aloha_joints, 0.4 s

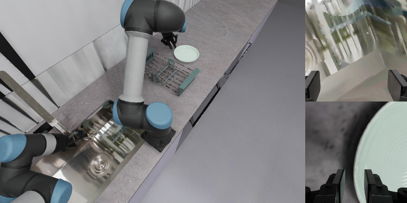R joints -244 -47 82 -121 -117 7, 330 -918 282, -42 -16 -89, -84 -30 45, 21. L joints -247 -101 150 -167 -100 -48, 232 -14 368, 2 -50 -87, -37 -81 46, 65. Camera -196 -4 1077, 35 -44 -83, -79 -62 0
[-4.308, -1.758, 2.615, -2.921, -1.751, -0.839, 0.77, -4.251, -0.828, 1.424, -2.113, -2.037, 0.122, 0.24]

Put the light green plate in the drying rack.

[-4.308, -1.758, 2.615, -2.921, -1.751, -0.839, 0.76, -4.264, -0.809, 1.443, -2.156, -2.038, 0.108, 0.24]
